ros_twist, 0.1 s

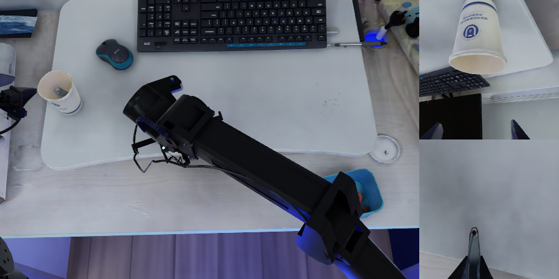R 379 121 59, 43 12 -89, 29 -96 2, 9. L 440 405 165, 61 -38 -69, 51 86 -2, 54. Camera 2 1 864, 41 7 -91, -1 -100 -8

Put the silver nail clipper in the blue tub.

right_twist: {linear: {x: -0.012, y: -0.021, z: 0.034}, angular: {x: 0.00, y: 0.00, z: 0.00}}
right_gripper: {position: 0.000}
left_twist: {linear: {x: -0.025, y: 0.009, z: 0.010}, angular: {x: 0.00, y: 0.00, z: 0.00}}
left_gripper: {position: 0.056}
